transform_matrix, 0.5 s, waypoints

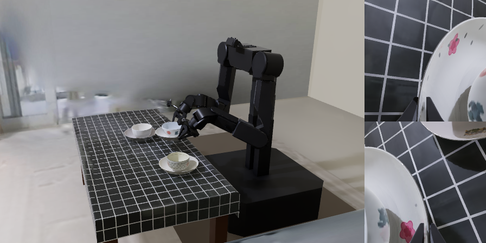R 391 -105 99, 67 15 -73, -32 -83 -46, 5. L 415 75 96, 60 -32 -73, 9 -88 46, 6. Camera 996 1682 808, -33 -88 -34, -94 35 0
right matrix: 0.673 -0.321 0.667 0.391 -0.542 -0.828 0.148 -0.105 0.504 -0.461 -0.730 0.099; gripper: 0.005
left matrix: 0.791 0.094 0.604 0.415 0.347 -0.883 -0.317 0.075 0.504 0.460 -0.731 0.096; gripper: 0.006

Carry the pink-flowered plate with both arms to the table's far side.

right matrix: 0.667 -0.305 0.680 0.393 -0.538 -0.829 0.156 -0.106 0.516 -0.469 -0.716 0.104; gripper: 0.000
left matrix: 0.784 0.072 0.617 0.416 0.341 -0.879 -0.332 0.071 0.518 0.471 -0.714 0.101; gripper: 0.000
